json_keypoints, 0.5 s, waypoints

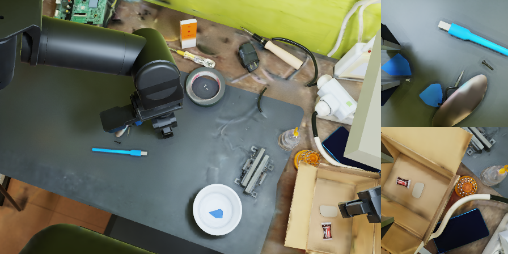R 312 -323 179, 0 1 -100, 61 -79 0, 69. L 362 128 21, 0 0 -100, 77 64 0, 41. Camera 157 -23 873, 25 10 -96, 36 -93 0
{"right": {"points": [312.0, -324.0, 299.3, 285.1, -287.7, 179.5, 339.4, -358.5, 179.1]}, "left": {"points": [361.7, 128.2, 140.5, 384.9, 147.6, 20.5, 338.4, 108.6, 20.5]}}

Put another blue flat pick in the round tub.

{"right": {"points": [312.1, -323.9, 299.4, 284.9, -287.2, 179.6, 339.8, -358.8, 179.2]}, "left": {"points": [361.7, 128.3, 134.9, 381.7, 144.9, 14.9, 341.8, 111.4, 14.9]}}
